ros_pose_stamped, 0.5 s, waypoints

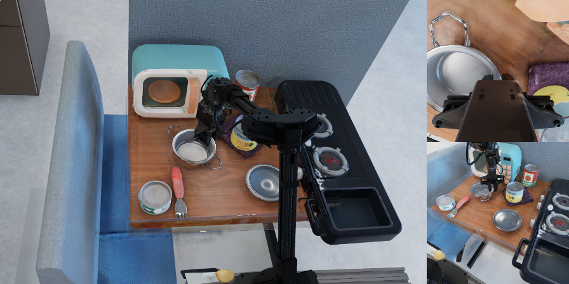R 390 72 32, -1 0 -100, 63 -78 0, 11. Camera -210 242 743, 63 -19 -76, -10 -98 17
pose: {position: {x: 0.3897, y: 0.0722, z: 0.0316}, orientation: {x: 0.943, y: 0.333, z: -0.004, w: 0.000}}
gripper: {position: 0.0107}

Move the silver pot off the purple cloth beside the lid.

pose: {position: {x: 0.3686, y: 0.0570, z: 0.0572}, orientation: {x: 0.942, y: 0.337, z: -0.001, w: 0.001}}
gripper: {position: 0.0000}
